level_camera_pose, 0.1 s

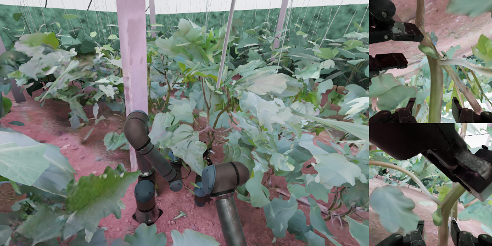R 138 847 1107, 14 -2 99, 94 -30 -14, 42. L 162 758 1132, 76 17 63, -53 -40 75, 56. Camera 1079, 0 45 89, 100 0 0
R535712527514498599594470486042 L541690533576517563447460575056

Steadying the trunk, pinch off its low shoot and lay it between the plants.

R534712528515495599596475484042 L542690534576517563447460575056
